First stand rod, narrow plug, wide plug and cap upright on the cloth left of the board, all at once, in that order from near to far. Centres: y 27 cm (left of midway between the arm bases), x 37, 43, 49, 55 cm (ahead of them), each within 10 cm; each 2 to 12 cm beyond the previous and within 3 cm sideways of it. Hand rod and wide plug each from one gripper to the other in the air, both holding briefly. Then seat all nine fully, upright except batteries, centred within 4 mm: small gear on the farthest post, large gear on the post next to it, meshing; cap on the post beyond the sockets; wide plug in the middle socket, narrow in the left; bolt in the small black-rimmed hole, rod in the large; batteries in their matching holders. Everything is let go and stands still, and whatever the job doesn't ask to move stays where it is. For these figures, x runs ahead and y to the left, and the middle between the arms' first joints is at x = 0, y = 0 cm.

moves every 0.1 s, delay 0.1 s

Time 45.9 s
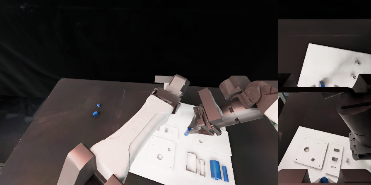C551 R549607293429571500500500600013 L530625326509578562600496491038

L496528500497498504500
L496528500497499504500
L496526499497499504500
L497518498498499503500
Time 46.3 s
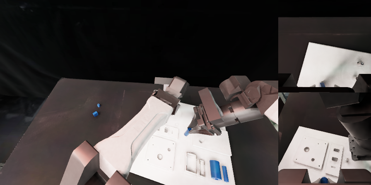C551 R549607293429571500500500600013 L530629326507579561600497492038

L498506500
L501496501
L502493502
L502494501
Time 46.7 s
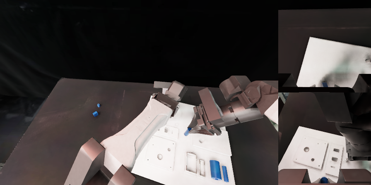C551 R549607293429571500500500600013 L529633325504580559600500493038

L502494501
L502494501
L502495500
L502495500
L502495501
L501495500
L502495500500501499462
L501495501500501499462
L501495500500501499476
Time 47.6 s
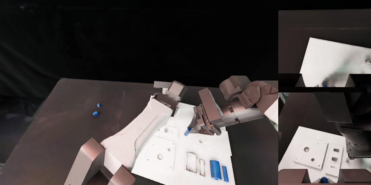C551 R549607293429571500500500600013 L529633326504580559600500493016

L502495500500501499494
L501496500500501499494
L501496500500501499494
L501497500
L500497500
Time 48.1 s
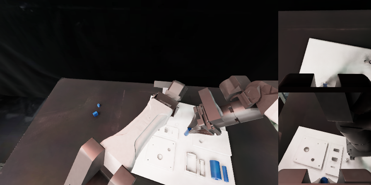C551 R549607293429571500500500600013 L529633326505580560600499493007

L500497500
L499498500
L499498500
L499498500
L499498500
L499498500
L499498500
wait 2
